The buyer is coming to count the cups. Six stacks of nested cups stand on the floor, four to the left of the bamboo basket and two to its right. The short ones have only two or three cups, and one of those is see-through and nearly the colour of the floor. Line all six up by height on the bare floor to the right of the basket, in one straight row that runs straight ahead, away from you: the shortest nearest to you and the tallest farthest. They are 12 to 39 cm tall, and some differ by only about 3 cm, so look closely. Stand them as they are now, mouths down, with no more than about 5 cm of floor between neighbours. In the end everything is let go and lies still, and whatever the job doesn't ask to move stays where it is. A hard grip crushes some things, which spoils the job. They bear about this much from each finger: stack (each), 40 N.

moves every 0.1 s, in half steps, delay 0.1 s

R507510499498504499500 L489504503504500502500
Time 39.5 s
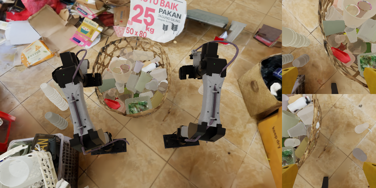C562 R564667370496588548600500507094 L431669358497588547599498511094

R517522498496506498500 L476508507506498506500
R539554496494516499500 L445516518515496506500
R557576494494526499500 L420520523524496506500
R575600486489534499500 L396530526531498505500
R586614482489538499500 L387534529537504506500
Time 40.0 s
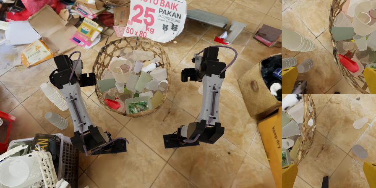C562 R570678370500590544600501498094 L419674363491584553598499518094

R593622479488540501500 L385536530540508505500
R592626476488542501500 L388540531542512506500
R588626474488540501500 L388548536543514505500
R587628473487540502500 L389558534540516501500
R587636472486540504500 L404556528537516499500
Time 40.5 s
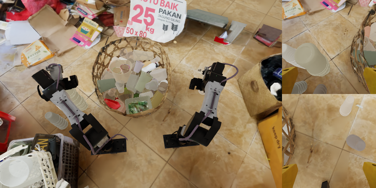C562 R590704367511592537596501470094 L388683370481563575597502524094

R586638471486542504500 L418548527536518501500
R583638467488542505500 L451530519528516499500
R582638464488542505500 L473522513520516497500
R581638459491542504500 L494506508513512498500
R577640457491540504500 L502498505508510498500
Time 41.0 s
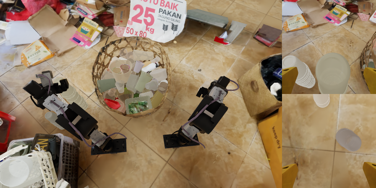C562 R609732364518594529583501445094 L371692374483548586598499520094

R568626457493538505500 L505496503505508498500
R560614459493534505500 L504496502504506500500
R542582468494526503500
R527558476495518502500
R513530484497510501500
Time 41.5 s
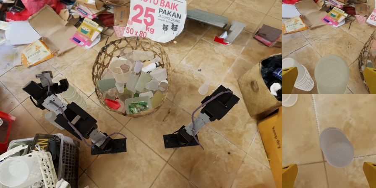C562 R622755358521595521569501428094 L372692374485546587598498518094

R506516489497506501500
R503508490
R502508492
R502508492
R502508492
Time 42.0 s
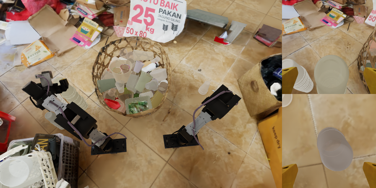C562 R623757357521595521568501426094 L372692374486545588599497517094

R504506493
R503504495
hold
hold
hold
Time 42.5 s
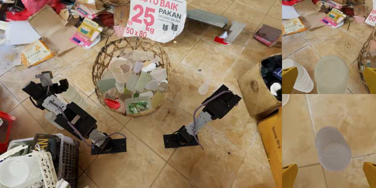C562 R624758356522596519567500426094 L372692374486545588599498516094

hold
R500510500 L499510502
R502518501 L500518504
R506540501 L502542510
R509558500 L501560516
R505562498 L504566518
R504554500 L505564516497498494500
